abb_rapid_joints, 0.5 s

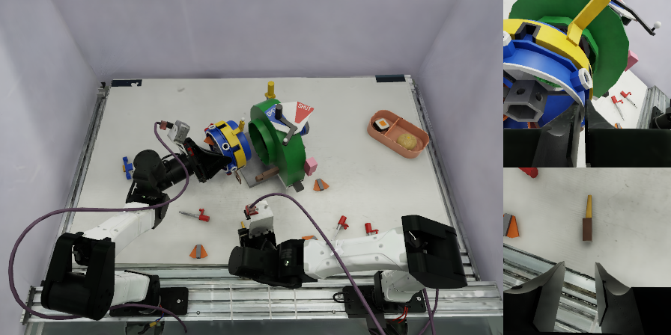R joints 85 89 55 -26 42 59, 121 33 91, 70 30 -65, 30 -95 -12, 33. L joints -13 74 30 47 45 -33, 310 99 217, 53 -84 3, -73 -44 52, 5. Camera -165 18 971, 51 2 -86, -1 -100 -2
T_ROB_R: MoveAbsJ [84.5,88.6,54.9,-26.1,42.1,58.9], vmax, fine, tool0;
T_ROB_R: g_MoveTo 33.1;
T_ROB_L: MoveAbsJ [-12.9,74.5,29.8,47.2,45.4,-32.9], vmax, fine, tool0;
T_ROB_L: g_MoveTo 5.2;

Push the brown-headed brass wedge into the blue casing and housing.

T_ROB_R: MoveAbsJ [85.7,96.7,52.3,-17.4,46.1,53.2], vmax, fine, tool0;
T_ROB_R: g_MoveTo 33.9;
T_ROB_L: MoveAbsJ [-15.5,80.9,27.6,58.6,47.4,-35.6], vmax, fine, tool0;
T_ROB_L: g_MoveTo 0.0;
